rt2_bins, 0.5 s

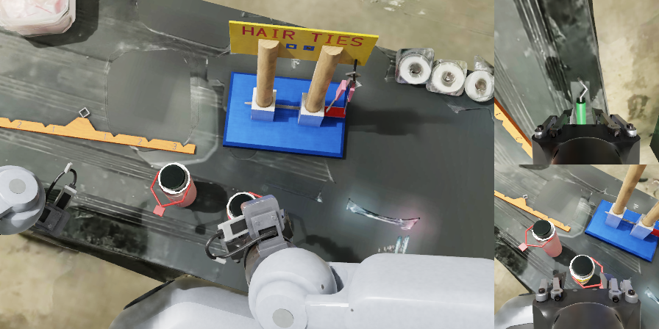R 287 7 203, 36 25 -90, 57 -82 0, 58. L 233 445 24, 6 37 -93, -98 22 3, 32. Camera 165 -23 1134, 21 6 -98, 26 -97 0

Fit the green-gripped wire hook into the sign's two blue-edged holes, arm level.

0 128 128 128 128 128 128 89 129 130 121 128 128 128 166
